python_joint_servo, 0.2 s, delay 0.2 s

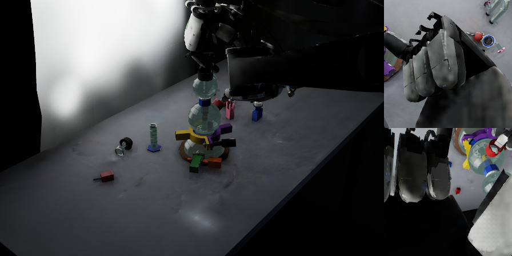R joints 3 -111 126 -2 -76 -78, 497 -79 211, -71 -1 -70, -68 -25 69, 77, tips 40 126 70, 44 22 78, 27 74 5, 40 74 -9, 51 73 -27. L joints 24 -113 68 76 76 75, 437 -6 148, 25 81 -53, 64 -55 -54, 13, tips 36 -92 67, 35 -52 68, 12 -75 5, 24 -76 -10, 38 -77 -26. Camera -248 942 737, 56 -66 -51, -76 -65 0
right.servo_j([0.050, -1.932, 2.199, -0.043, -1.325, -1.369])
right.gripper.move(0.077)
right.move_thumb(0.040, 0.126, 0.070)
right.move_index(0.044, 0.022, 0.078)
right.move_middle(0.027, 0.074, 0.005)
right.move_ring(0.040, 0.074, -0.009)
right.move_little(0.051, 0.073, -0.027)
left.servo_j([0.415, -1.964, 1.178, 1.323, 1.324, 1.300])
left.gripper.move(0.013)
left.move_thumb(0.036, -0.092, 0.067)
left.move_index(0.035, -0.052, 0.068)
left.move_middle(0.012, -0.075, 0.005)
left.move_ring(0.024, -0.076, -0.010)
left.move_little(0.038, -0.077, -0.026)

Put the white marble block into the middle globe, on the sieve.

right.servo_j([0.050, -1.934, 2.192, -0.041, -1.321, -1.364])
right.gripper.move(0.081)
right.move_thumb(0.040, 0.125, 0.070)
right.move_index(0.044, 0.023, 0.078)
left.servo_j([0.424, -1.935, 1.158, 1.334, 1.301, 1.297])
left.gripper.move(0.000)
